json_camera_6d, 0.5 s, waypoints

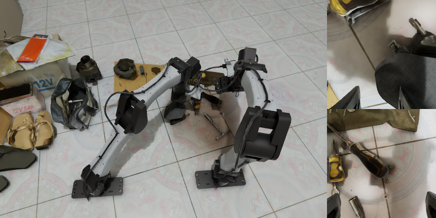R 279 -95 853, -5 9 99, 99 -11 6, 87. L 74 -48 918, 4 40 91, -15 91 -39, 40. Camera 835, -1 -54 -84
{"right": {"position": [0.279, -0.095, 0.853], "rotation": [-0.116, -0.990, 0.086, 0.992, -0.111, 0.061], "gripper": 0.087}, "left": {"position": [0.074, -0.048, 0.918], "rotation": [0.988, 0.120, -0.097, -0.149, 0.907, -0.394], "gripper": 0.040}}

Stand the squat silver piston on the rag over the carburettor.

{"right": {"position": [0.279, -0.095, 0.853], "rotation": [-0.116, -0.990, 0.086, 0.992, -0.111, 0.061], "gripper": 0.088}, "left": {"position": [0.045, -0.052, 0.887], "rotation": [0.997, -0.045, -0.055, 0.020, 0.922, -0.386], "gripper": 0.040}}
